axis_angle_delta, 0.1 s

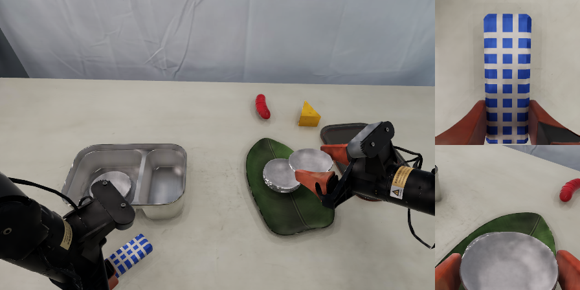R 348 -189 91, 65 64 -40, 71 -71 1, 78. L 162 153 50, 14 -14 -98, -72 -70 0, 33. Camera -7 -6 485, 71 -1 -70, 1 -100 2

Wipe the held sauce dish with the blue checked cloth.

right position: -0.4 0.0 -1.1; rotation: -0.29 0.88 0.37 1.7; gripper: 6.5
left position: 0.2 -0.2 -0.1; rotation: -0.79 -0.07 0.61 0.9; gripper: 2.0
